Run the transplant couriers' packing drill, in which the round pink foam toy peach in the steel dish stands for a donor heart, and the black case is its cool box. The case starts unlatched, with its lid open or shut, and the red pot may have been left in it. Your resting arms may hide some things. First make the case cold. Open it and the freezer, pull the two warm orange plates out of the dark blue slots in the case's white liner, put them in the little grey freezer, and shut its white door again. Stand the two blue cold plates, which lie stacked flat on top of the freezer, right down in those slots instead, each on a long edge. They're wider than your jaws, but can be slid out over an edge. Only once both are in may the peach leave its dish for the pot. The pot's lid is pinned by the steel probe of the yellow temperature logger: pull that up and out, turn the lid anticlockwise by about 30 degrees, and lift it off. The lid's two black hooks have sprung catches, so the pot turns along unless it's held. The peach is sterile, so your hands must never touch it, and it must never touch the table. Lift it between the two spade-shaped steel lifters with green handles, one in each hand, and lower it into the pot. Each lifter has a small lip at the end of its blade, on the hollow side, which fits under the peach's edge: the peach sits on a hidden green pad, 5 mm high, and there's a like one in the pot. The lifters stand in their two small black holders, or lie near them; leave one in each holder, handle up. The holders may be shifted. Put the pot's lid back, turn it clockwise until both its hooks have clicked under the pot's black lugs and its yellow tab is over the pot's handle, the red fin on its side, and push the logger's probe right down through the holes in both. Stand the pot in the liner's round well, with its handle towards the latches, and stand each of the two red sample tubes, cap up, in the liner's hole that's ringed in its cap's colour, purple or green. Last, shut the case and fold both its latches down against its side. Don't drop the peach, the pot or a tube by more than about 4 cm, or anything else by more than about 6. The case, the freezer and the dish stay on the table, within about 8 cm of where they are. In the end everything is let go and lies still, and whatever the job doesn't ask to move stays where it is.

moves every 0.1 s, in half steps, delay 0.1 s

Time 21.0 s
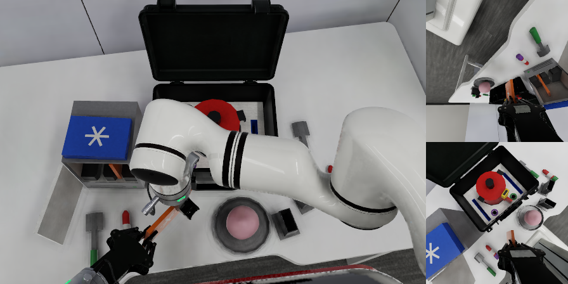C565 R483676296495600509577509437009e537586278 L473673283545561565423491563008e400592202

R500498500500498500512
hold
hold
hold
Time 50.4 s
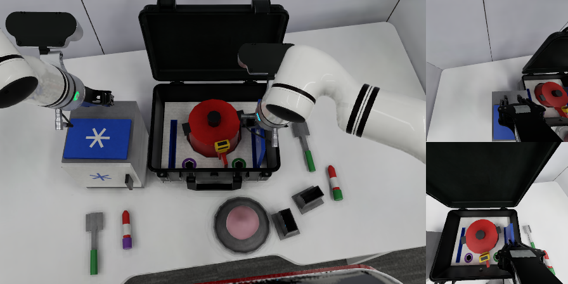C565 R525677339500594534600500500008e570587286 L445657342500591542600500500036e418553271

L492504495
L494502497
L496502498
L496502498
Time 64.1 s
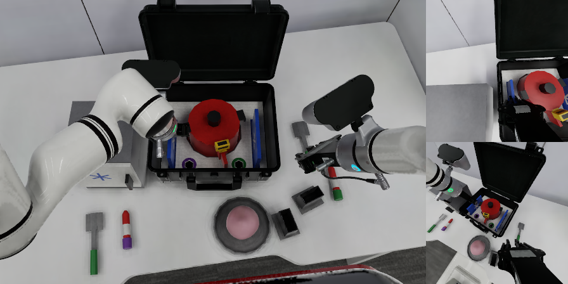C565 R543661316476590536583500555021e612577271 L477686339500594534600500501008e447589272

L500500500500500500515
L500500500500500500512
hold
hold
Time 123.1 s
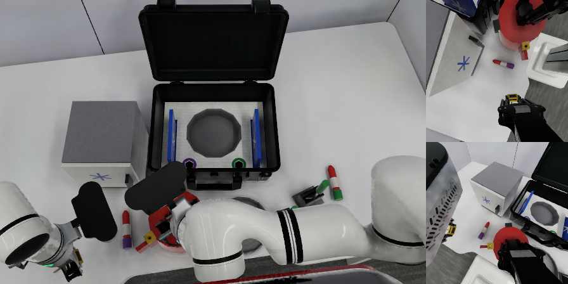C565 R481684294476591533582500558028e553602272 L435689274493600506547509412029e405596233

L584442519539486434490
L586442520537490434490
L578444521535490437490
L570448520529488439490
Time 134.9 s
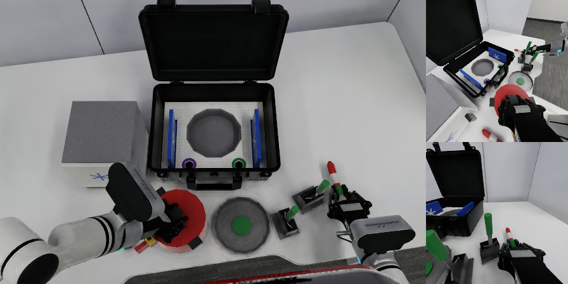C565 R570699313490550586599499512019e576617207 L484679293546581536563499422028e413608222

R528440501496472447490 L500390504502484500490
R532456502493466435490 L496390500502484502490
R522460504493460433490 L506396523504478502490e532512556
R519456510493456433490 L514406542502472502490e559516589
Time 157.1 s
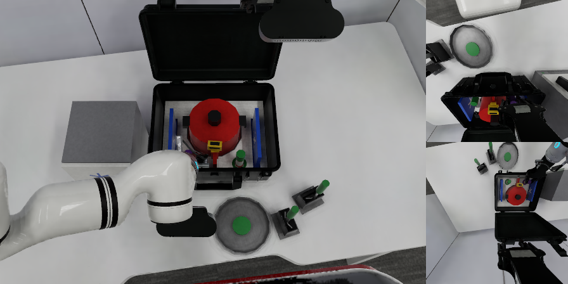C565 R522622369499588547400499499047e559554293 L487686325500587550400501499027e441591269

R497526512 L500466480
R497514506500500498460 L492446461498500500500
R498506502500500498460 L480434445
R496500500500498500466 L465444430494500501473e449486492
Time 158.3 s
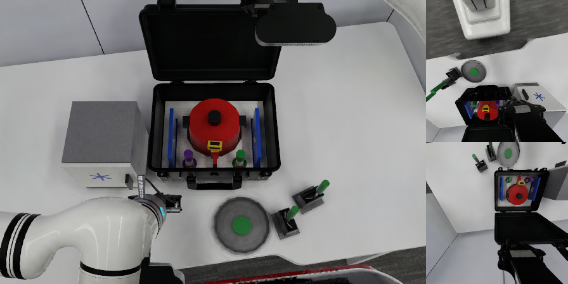C565 R522626371500589546400500499022e556556292 L476668298500590543400500499000e424587266

hold
hold
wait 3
R500500482
R500498464
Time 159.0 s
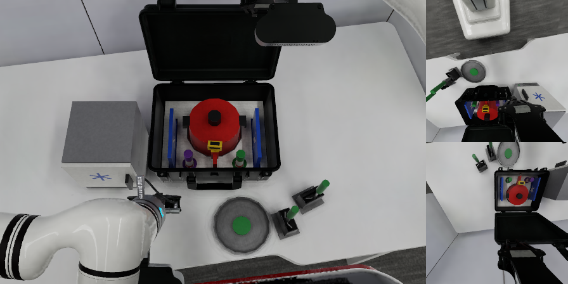C565 R521626370500589546400500500022e557556292 L476668298500590543400500499000e424587266

R502498448502498500490
R503500438
R503504434
R505508434
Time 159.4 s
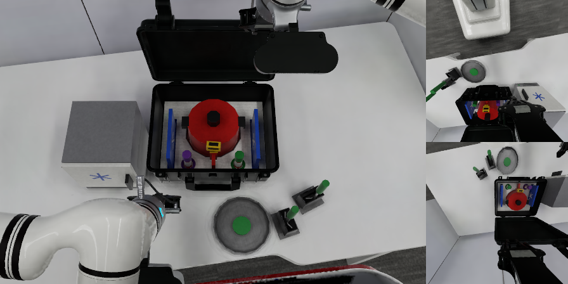C565 R521626358500588547400500500022e567556293 L476668297500590543400500499000e424587266

R505514436502498500490
R505518438
R505522440502498498490
R505526440e516528498
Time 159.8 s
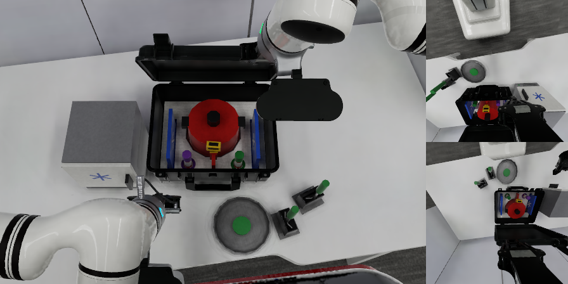C565 R521629345499588548400500500022e573558293 L476668297500590543400500499000e424587266

R505532440e512534497
R505536440502498498490
R504542442
R504546442
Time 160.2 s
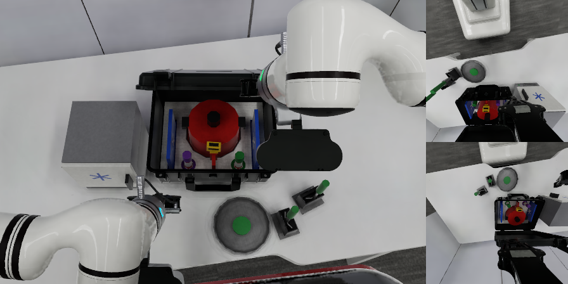C565 R521635333499587550400500500022e574563293 L476668297500590543400500499000e424587266

R506550446500498500490
R506554448
R503556454502500498490
R503556458
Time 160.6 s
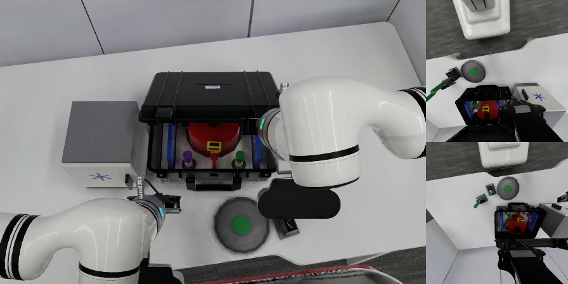C565 R522645322499586551400500499022e574571292 L476668297500590543400500499000e424587266

R502556462
R502558466
R503558472
R503558476502500500490
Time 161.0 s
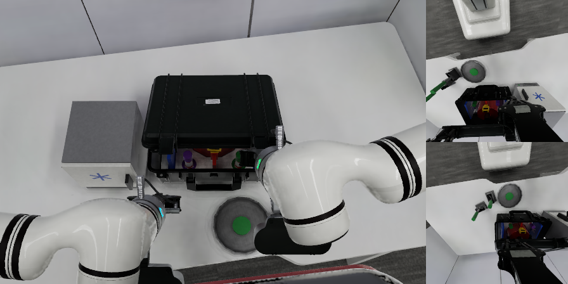C565 R522657314499586551400500499022e571579289 L476668297500590543400500499000e424587266

R502550482e500542482
R501540488
R503536490
R503536492
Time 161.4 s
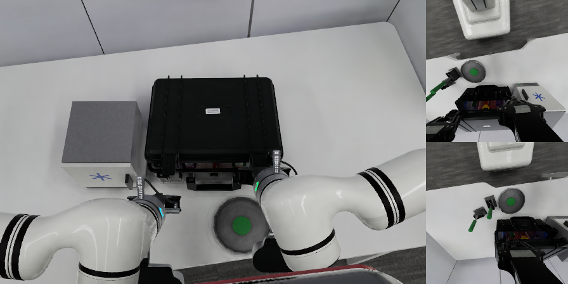C565 R522666311499585552400500499022e571586286 L476668297500590543400500499000e424587266

R503536494502500500490
R503538494
R502534496e504534478
R502528498e506534479
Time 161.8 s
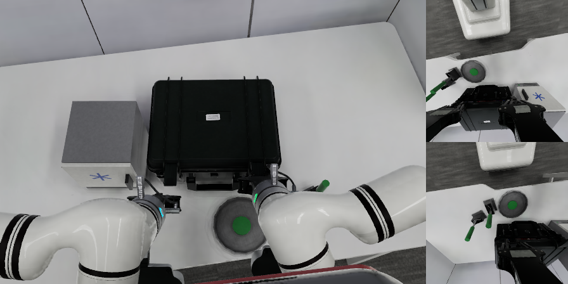C565 R522674309499585553400500498022e570590284 L476668297500590543400500499000e424587266

R502516498
R502510498
R500500500
R500500500
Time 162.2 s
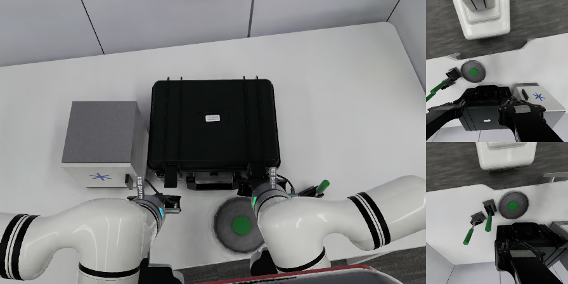C565 R522675309499585553400500498022e571593282 L476668297500590543400500499000e424587266

hold
hold
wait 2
R502500500502500500519 L506498517
R502500500502500500519 L510496533
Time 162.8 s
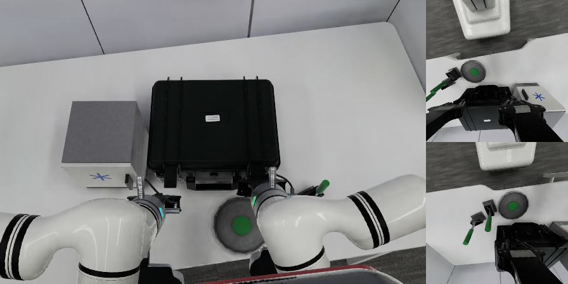C565 R522676309499585553400500499023e571593282 L476668298499590543400500499000e424586266

R502500500500500500515 L519490550
L520490555
R502484498e506506497 L519492544
R502466496e506500501 L517494532498500498500
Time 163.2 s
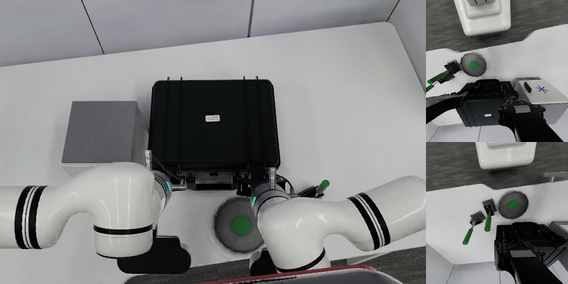C565 R521675309498584554400499498039e571593282 L478667307499590543400499499000e427584269

R506460503492502499500 L512498515
R505456513486500498500 L507498507
R508468523486500496461 L504500498
R508488521484500496461 L504500500
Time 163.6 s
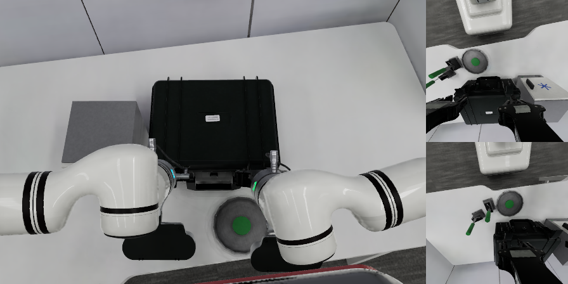C565 R521667310498588547400499498032e573590284 L479667310499591542400500498000e428583270

R505496513490500499475 L504500500
R506498505498502500495 L504500500
L504500500
L504500500
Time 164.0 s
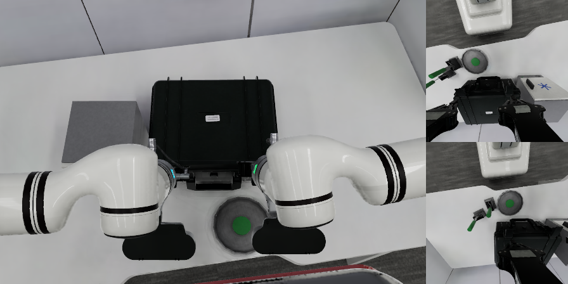C565 R521666312499590543400500498000e574587286 L479667310500591542400500498000e428583270

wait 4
R500516502 L502516502
R500534502 L502532504
R499542490 L499540492
R498542480 L500542484
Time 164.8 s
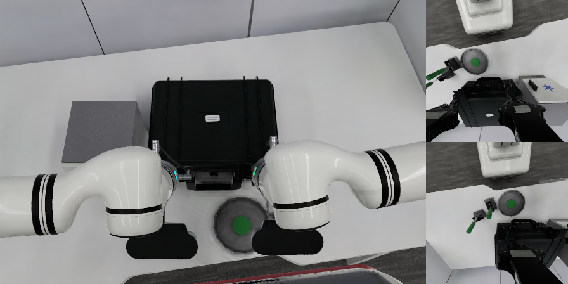C565 R522670313500590543400500498000e574589285 L480671311500591542400500499000e429585269

R496544479 L500544484
R498546484 L499544488
R496546496 L498544498
R497544508 L499544508
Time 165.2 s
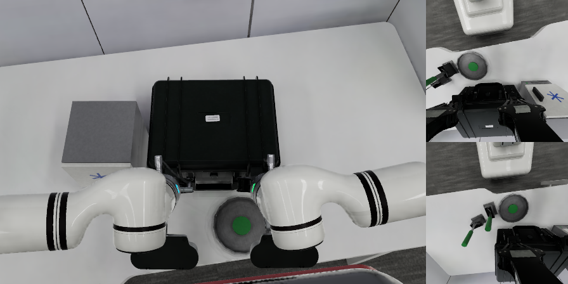C565 R522679310500590543400500498000e573593282 L480679309500591542400500499000e430590267

R498534516 L498532516
R500524518 L498522518
R498512518 L498512516
R500506516 L498506514
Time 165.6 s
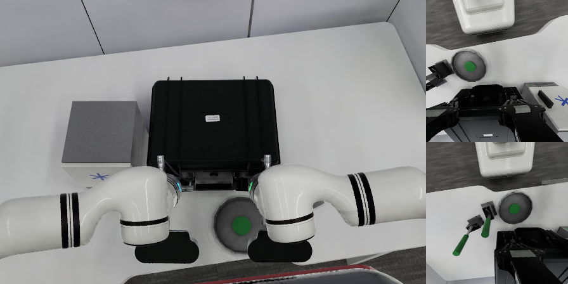C565 R522685313499590543400500499000e573595281 L480685312500591542400500499000e432592266

R499502510 L501500510e504508496
R499498508 L499498506e503508494
R499492494 L499494492
R498488480 L498488478
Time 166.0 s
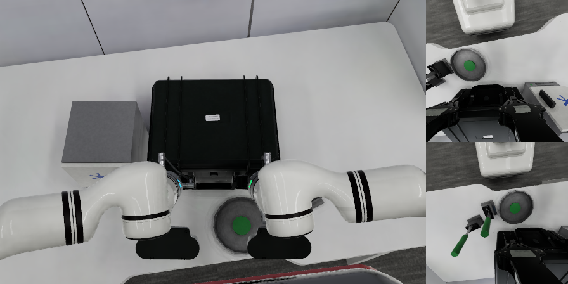C565 R522686313499591542400500499000e573595281 L480686313500591542400501499000e432593266

R501468472 L495466469
R503448470 L491448471
R518436484 L476438479
R535434494 L462436484
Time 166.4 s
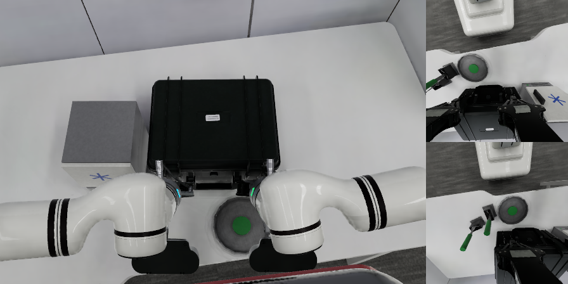C565 R522678308499591542400499498000e574593282 L480678306501591542400501499000e429591265

R546446505502500498540 L451446493502498502540
R545458509502500498540 L454456497502498502540
R535470508500502500540 L464470496500498502540
R527480507500502500520 L472480497500498502521
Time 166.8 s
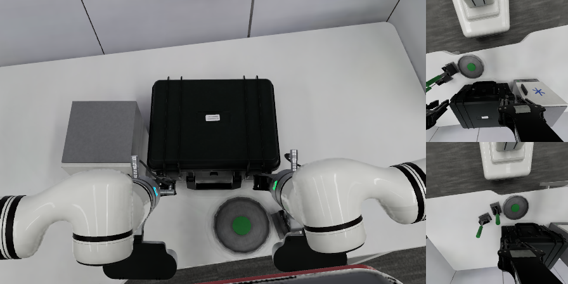C565 R529667308499590543400499498036e580588284 L473667305500591542400500499035e421585265

R516490504500500498508 L484490498500498500508
R506498501 L492498501
hold
hold
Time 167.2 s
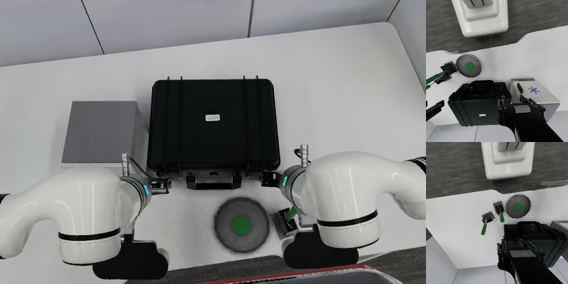C565 R531666308500590543400500498049e583587284 L471666304500591542400500499049e419583265

hold
hold
hold
hold
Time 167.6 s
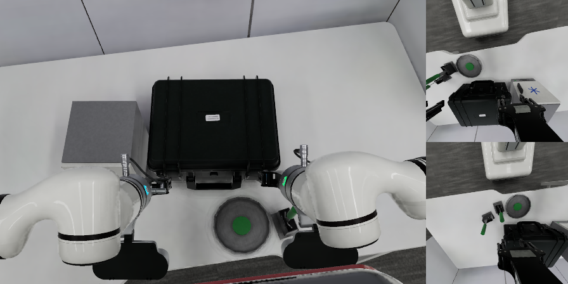C565 R531666308500590543400500498049e583587284 L471666304500591542400500499049e419583265

hold
hold
hold
hold
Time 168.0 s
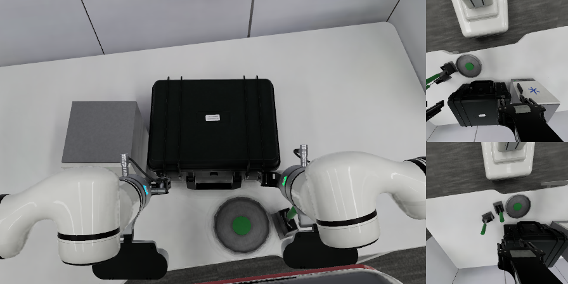C565 R531666308500590543400500498049e583587284 L470666304499591542400500498049e419583265

hold
hold
hold
hold
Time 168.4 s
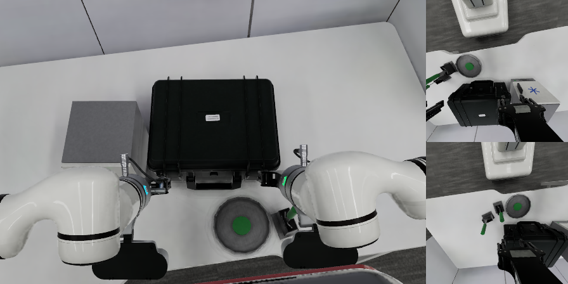C565 R531666308499590543400500498049e583587284 L470666304499591542400500498049e419583265

done
